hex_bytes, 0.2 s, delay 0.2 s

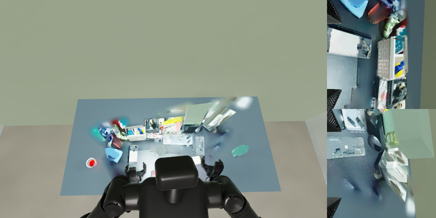R 351 1350 191, 14 61 78, 98 2 -19, 103. L -206 1408 159, -10 63 77, 99 1 12, 103. Camera 1516, 0 92 39, 100 0 0

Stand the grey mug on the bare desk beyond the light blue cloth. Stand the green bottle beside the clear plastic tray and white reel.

8E5A998576B785290300087BA4082A6A976A936007
